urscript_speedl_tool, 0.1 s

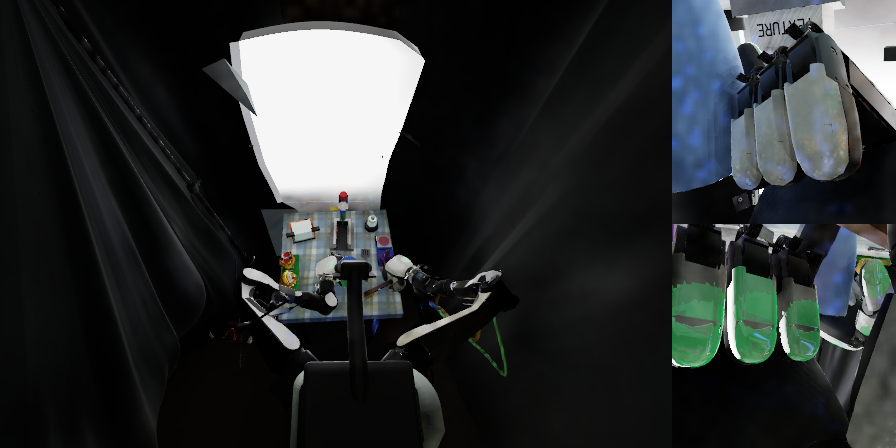R 214 1218 503, -63 72 -30, 45 3 -89, 26, tips 49 104 68, 59 60 79, 27 85 -5, 45 78 -12, 57 80 -32. L 46 1207 554, 87 33 37, -39 -2 92, 88, tips 31 -132 75, 37 -18 85, 18 -76 6, 34 -76 -8, 49 -75 -21. Camera 1256, 0 84 55, 100 0 0

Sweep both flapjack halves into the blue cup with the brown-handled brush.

speedl(in_tool([-0.008, -0.004, -0.021, 0.00, 0.00, 0.00]), a=5) # right
rq_move(167) # right
set_thumb([0.000, 0.000, 0.000]) # right
set_index([0.000, 0.000, 0.000]) # right
set_middle([0.000, 0.000, 0.000]) # right
set_ring([0.000, 0.000, 0.000]) # right
set_little([0.000, 0.000, 0.000]) # right
speedl(in_tool([0.000, 0.000, 0.000, 0.00, 0.00, 0.00]), a=5) # left
rq_move(0) # left
set_thumb([0.000, 0.000, 0.000]) # left
set_index([0.000, 0.000, 0.000]) # left
set_middle([0.000, 0.000, 0.000]) # left
set_ring([0.000, 0.000, 0.000]) # left
set_little([0.000, 0.000, 0.000]) # left
